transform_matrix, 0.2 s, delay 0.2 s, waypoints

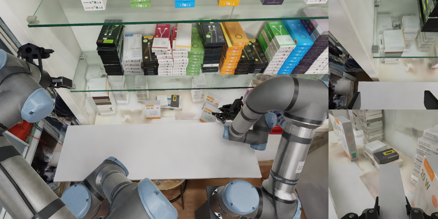R 498 -338 142, 50 71 -50, 81 -58 0, 32. L 370 368 559, 48 2 -87, 1 -100 -2, 88. Camera -114 -28 1127, 54 -1 -84, -3 -100 -1
right matrix: 0.293 0.813 0.503 0.498 0.403 -0.582 0.707 -0.338 0.867 -0.004 -0.498 0.142; gripper: 0.032
left matrix: 0.875 0.013 0.484 0.370 0.001 -1.000 0.024 0.368 0.484 -0.021 -0.875 0.559; gripper: 0.088

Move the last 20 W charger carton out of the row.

right matrix: 0.213 0.825 0.523 0.502 0.422 -0.560 0.712 -0.326 0.881 0.069 -0.468 0.163; gripper: 0.066
